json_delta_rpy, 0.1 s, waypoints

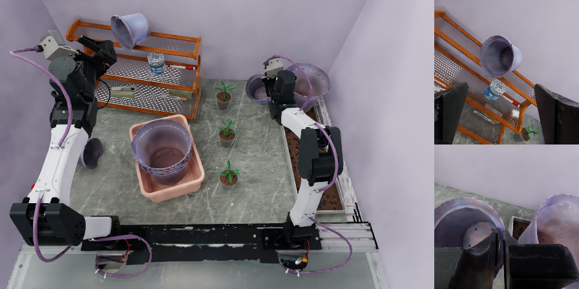R 578 -265 184, 97 3 -22, 10 -94 31, 6. L 442 308 424, 99 13 9, 5 -80 60, 88. Camera -179 -3 950, 51 -4 -86, -1 -100 4

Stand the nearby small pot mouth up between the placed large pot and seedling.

{"right": {"position": {"x": 6.4, "y": -4.7, "z": -24.4}, "rotation": {"roll": 11.9, "pitch": 9.7, "yaw": -11.6}, "grip": 0.00}, "left": {"position": {"x": 0.3, "y": -0.2, "z": -1.0}, "rotation": {"roll": 0.3, "pitch": -0.2, "yaw": -0.4}}}
